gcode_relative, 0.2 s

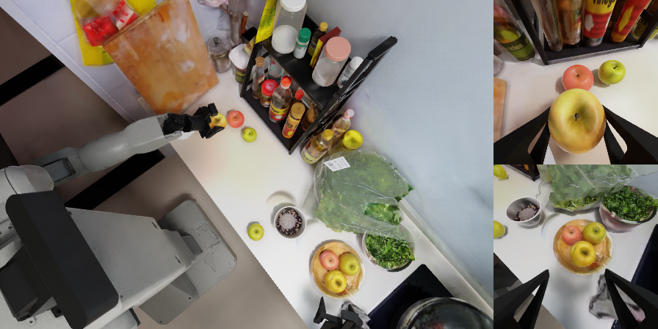R 424 -488 140, 57 43 -70, 61 -80 0, 89. L 514 300 79, 75 -16 -65, -22 -97 -1, 68. Camera 341 -112 1110, 14 18 -97, 79 -62 0

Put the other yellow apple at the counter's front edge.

T1 G91 G1 X0.0 Y0.0 Z0.0 A0.0 B0.0 C0.0 S90.0
T2 G91 G1 X-14.5 Y-38.8 Z11.8 A0.2 B-0.1 C-3.5 S26.5
